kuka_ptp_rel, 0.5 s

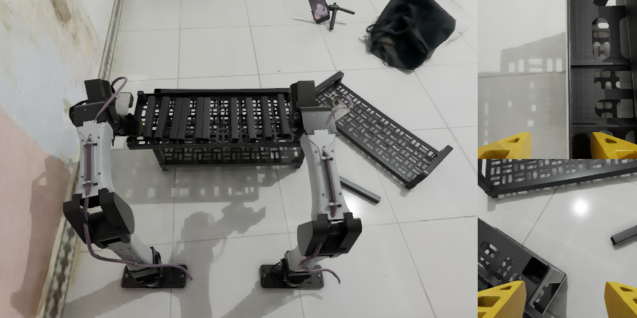R joints 3 91 103 -72 33 53, 364 -287 303, 46 -51 -73, -82 -56 -11, 48. L joints 14 98 102 -63 7 11, 413 302 246, 52 1 -85, 3 -100 0, 35. Camera -117 -35 940, 51 -1 -86, 0 -100 2

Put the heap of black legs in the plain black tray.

R: PTP_REL {A1 -7.45, A2 3.38, A3 -2.84, A4 0.56, A5 1.05, A6 6.40}
R: GRIP(52.8)
L: GRIP(33.6)
